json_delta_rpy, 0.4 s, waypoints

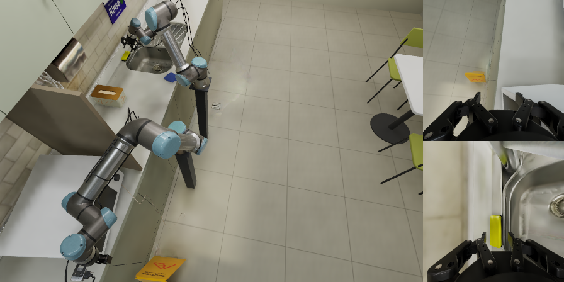R 714 -497 82, 53 1 -85, -85 -1 -53, 58. L 154 1059 210, 13 19 -97, 98 12 16, 87. Camera -353 928 1293, 10 -47 -87, -98 -21 0

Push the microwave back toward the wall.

{"right": {"position": {"x": 0.0, "y": -0.1, "z": -0.1}, "rotation": {"roll": 0.0, "pitch": 0.0, "yaw": -0.1}, "grip": 0.66}, "left": {"position": {"x": 15.7, "y": 1.6, "z": 2.6}, "rotation": {"roll": 0.0, "pitch": -0.5, "yaw": -0.5}, "grip": 1.00}}
